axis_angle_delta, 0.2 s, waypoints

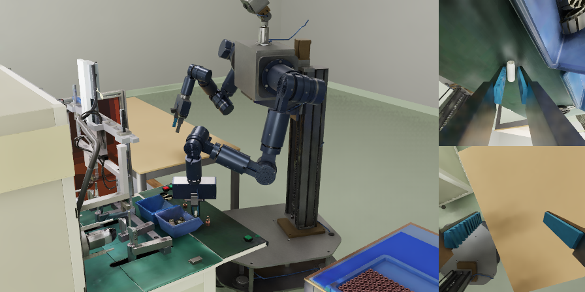R 380 -422 121, 31 2 -95, 0 -100 -2, 92. L 439 313 15, -8 -27 -96, 96 -27 0, 17. Base. Camera 797 2010 917, -24 -91 -34, -97 26 0

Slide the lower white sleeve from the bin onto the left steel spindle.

right position: 0.0 0.0 0.0; rotation: 0.65 0.55 -0.52 0.1
left position: 0.1 0.0 0.0; rotation: 0.08 -0.55 0.83 0.3; gripper: 1.1
base: 0.0 0.0 0.0
